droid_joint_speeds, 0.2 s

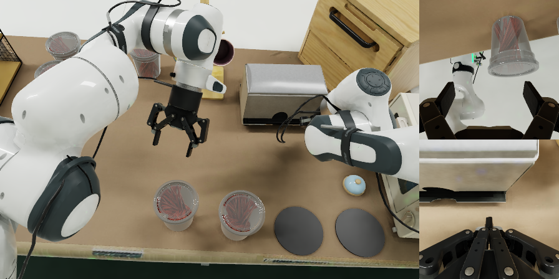R joints 24 -1 -18 -141 -4 156 8, 547 -320 70, 30 1 -95, 4 -100 0, 0. L joints -42 30 10 -76 -15 59 -9, 386 91 175, -70 23 -68, -34 -94 4, 88. Camera 2 6 857, 53 -1 -85, 3 -100 4

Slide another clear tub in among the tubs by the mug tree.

[0.00, 0.00, 0.00, 0.00, 0.00, 0.00, 0.00, 1.00, -0.03, -0.07, 0.00, -0.18, -0.13, 0.14, -0.17, 0.00]
